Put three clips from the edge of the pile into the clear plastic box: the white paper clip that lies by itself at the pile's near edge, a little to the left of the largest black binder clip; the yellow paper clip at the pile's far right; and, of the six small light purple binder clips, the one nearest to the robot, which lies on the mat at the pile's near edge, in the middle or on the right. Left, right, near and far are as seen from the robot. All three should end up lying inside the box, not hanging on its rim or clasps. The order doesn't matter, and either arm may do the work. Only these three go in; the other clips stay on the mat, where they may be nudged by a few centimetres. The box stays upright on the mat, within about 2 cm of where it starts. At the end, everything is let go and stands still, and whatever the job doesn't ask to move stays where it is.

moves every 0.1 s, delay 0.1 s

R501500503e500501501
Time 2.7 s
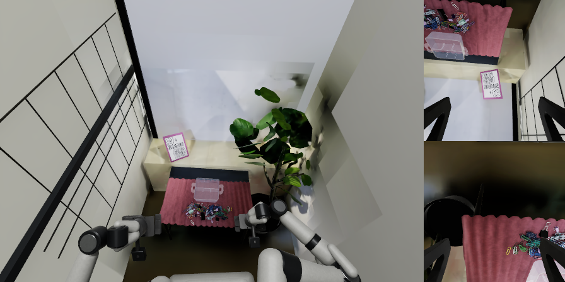C548 R545757341497600502400497496089e608702283 L440706331502583556400505497089e402702245

R501501510501502501500e498503503
R504503521503504502500e496506506
R504506529503506503500e493509509
R505508536503507504500e491512513
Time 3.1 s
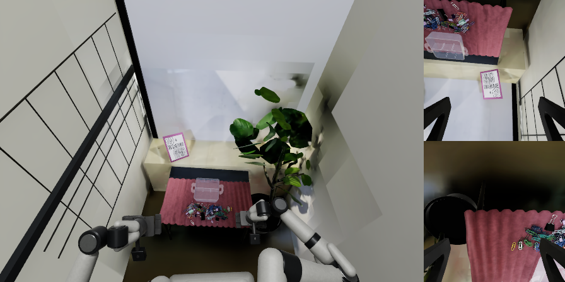C548 R547758346496600504400496501089e607703284 L440706331502583556400505497089e402702245

R504509542504508505500e488513517
R502511545504508505500e485513521
R499514544502507504500e482512525
R496516544501506504500e479511529
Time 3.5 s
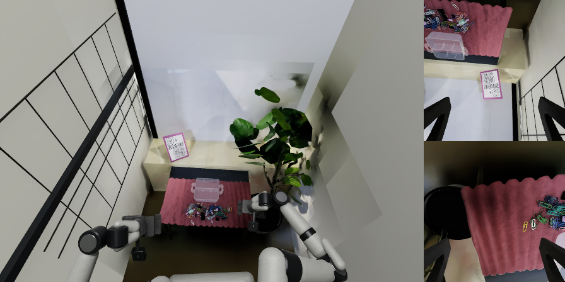C548 R550764363492599507401491514089e602708290 L440706331502583556400505497089e402702245

R491516542501504504500e476508531
R486518538501502502500e474505532
R481518534500500501500e471502533
R477518529499499500500e469499533
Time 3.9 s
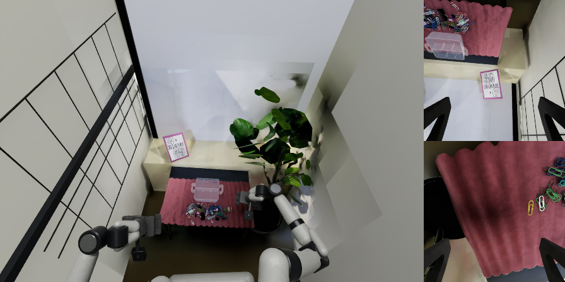C548 R549773378490599507403489522089e593711302 L440706331502583556400505497089e402702245

R476516525498498499500e469496532
R475514520498496498500e468493530
R476511517498495497500e470491527
R478507513499495496500e472489523
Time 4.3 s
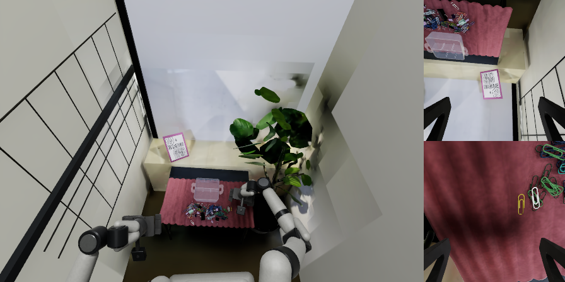C548 R542782386494600502402493521089e581710313 L440706331502583556400505497089e402702245

R480505510499495496500e476489519
R485503507499495497500e479490515
R489502505500496497500e484492511
R492500503500497498500e491495506
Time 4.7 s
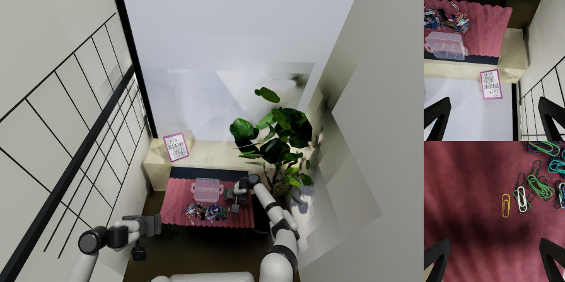C548 R536785389499600499401500516089e572706320 L440706331502583556400505497089e402702245

R494499502e495498503
R498498502
R499498501
R499499501
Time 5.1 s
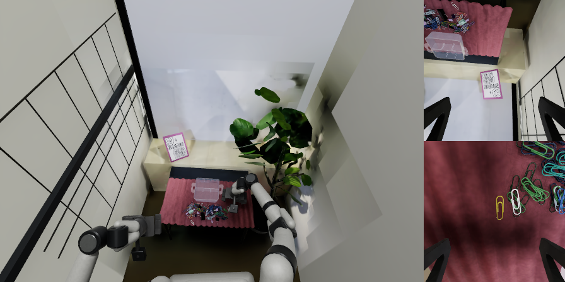C548 R535785389501600499401501515089e569705321 L440706331502583556400505497089e402702245

R499499501
R499499501
R498499501
hold
hold
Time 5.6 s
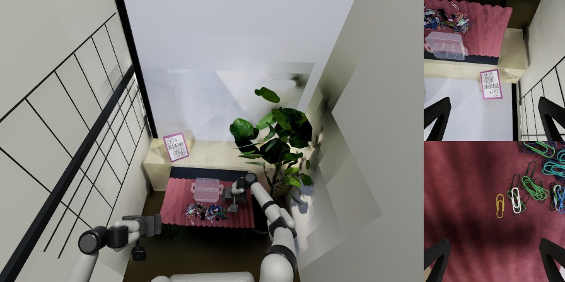C548 R535785389501600499401501514089e569705321 L440706331502583556400505497089e402702245

hold
hold
R499502499500500500460
R499504499500500500460
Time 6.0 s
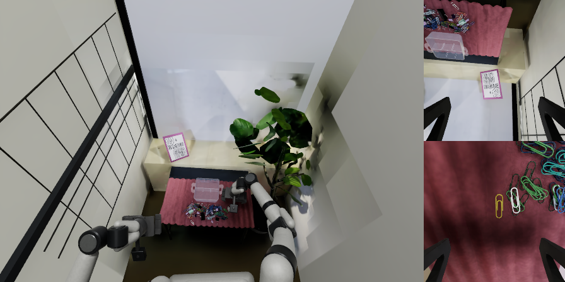C548 R534785389501600499401501514082e569705321 L440706331502583556400505497089e402702245

R498505499500500500460
R497505499500500501467
R498503499500501501483
R499505498500501500495
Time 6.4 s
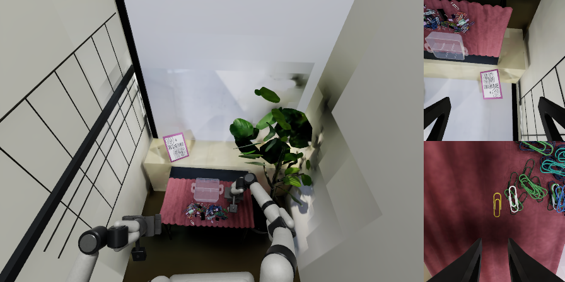C548 R534786389501600500401501513022e569705321 L440706331502583556400505497089e402702245

R499506497
R498507497
R498506498
R498503499
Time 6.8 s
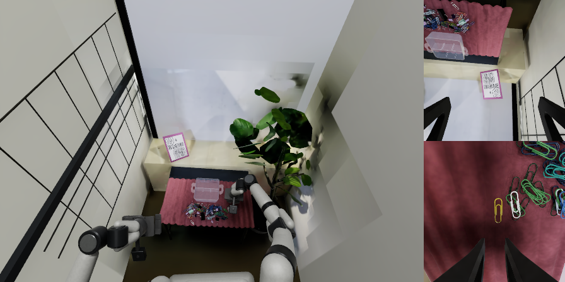C548 R534788389501600499401501514019e569706321 L440706331502583556400505497089e402702245

R497504500
R497505500
R497506499
R499506499
